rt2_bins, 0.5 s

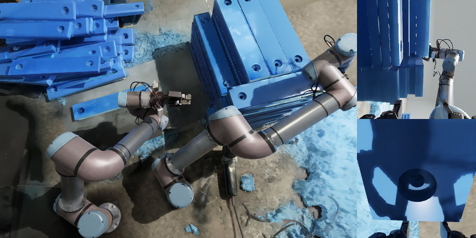R 312 -1066 364, -3 -50 -87, 100 -5 0, 47. L 389 -370 353, -31 -95 0, 0 0 100, 56. Camera 58 -217 1265, 27 -8 -96, -30 -95 0

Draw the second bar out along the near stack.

0 127 139 126 136 127 128 122 128 128 128 128 128 128 93
